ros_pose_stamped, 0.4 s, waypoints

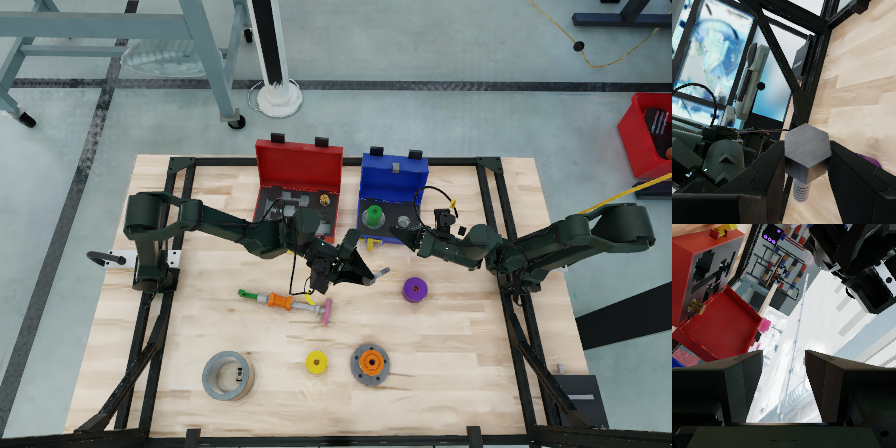R 75 -130 181, 35 94 -1, -46 18 87, 34. L -36 -64 168, -44 -88 -20, -27 34 -90, 22. Camera -304 10 1007, 43 -1 -90, 0 -100 1
right_pose: {position: {x: 0.0745, y: -0.1304, z: 0.1809}, orientation: {x: -0.058, y: 0.707, z: 0.638, w: 0.300}}
right_gripper: {position: 0.0335}
left_pose: {position: {x: -0.0360, y: -0.0645, z: 0.1678}, orientation: {x: -0.024, y: -0.774, z: 0.574, w: 0.264}}
left_gripper: {position: 0.0215}

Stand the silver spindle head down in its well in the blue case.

right_gripper: {position: 0.0343}
left_pose: {position: {x: 0.0601, y: -0.0567, z: 0.1690}, orientation: {x: -0.258, y: -0.670, z: 0.696, w: -0.001}}
left_gripper: {position: 0.0000}
